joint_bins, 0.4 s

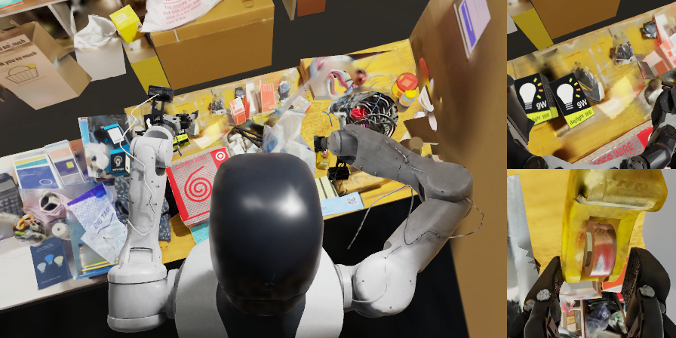R joints 4 -42 -31 -89 -155 -30 -25, 488 -246 60, 34 11 -93, -7 99 9, 60. L joints 69 -76 -84 -104 72 1 -61, 559 240 215, 79 -14 -59, -16 -99 2, 120. Camera -12 0 1351, 31 0 -95, -3 -100 -1

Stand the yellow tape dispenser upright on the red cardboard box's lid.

160 154 118 99 106 152 98 44 128 128 128 128 128 128 128 255
